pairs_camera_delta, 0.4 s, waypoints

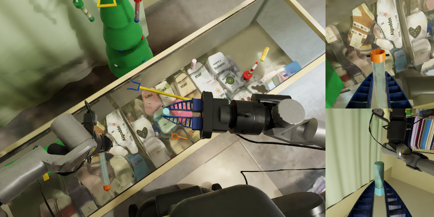R 14 11 599, -100 -6 4, -6 98 -21, 17. L -238 151 886, -1 26 97, 98 -20 6, 22. Camera 910, 0 -25 -97

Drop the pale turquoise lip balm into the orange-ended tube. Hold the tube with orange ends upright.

R: position x=-9 y=+4 z=-10 rotation rx=-2.1 ry=-0.9 rz=+1.8 grip=-17 | L: rotation rx=-0.1 ry=+0.0 rz=+0.0 grip=-22
